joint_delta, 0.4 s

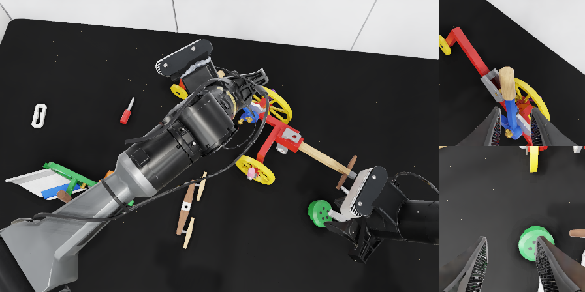R joints -2 77 -49 39 60 -81, 259 -190 130, 18 56 -81, 89 -45 -11, 38. L joints -46 112 -113 27 63 -82, 429 9 215, 63 -10 -77, 38 -83 42, 23. Camera 103 -8 800, 36 3 -93, 9 -100 0

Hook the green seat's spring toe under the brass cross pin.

R470566461384528567501 L500500500500500500499
